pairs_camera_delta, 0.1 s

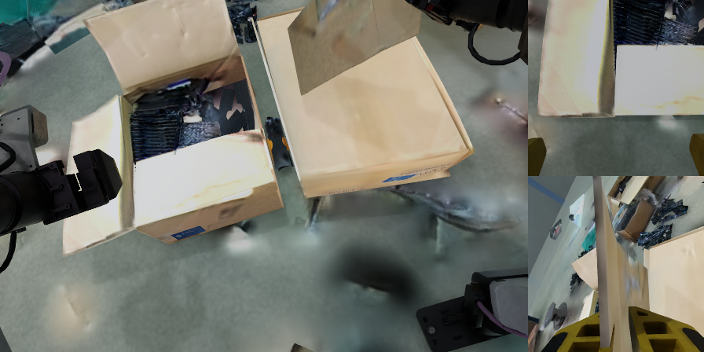R 162 -235 453, -59 -48 65, 74 -1 67, 7. L -250 16 493, 5 -9 100, 94 -32 -7, 94. Camera 720, -19 -40 -90

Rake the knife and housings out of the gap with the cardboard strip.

R: position x=-22 y=+3 z=-11 rotation rx=+3.9 ry=+11.9 rz=-0.3 grip=-7
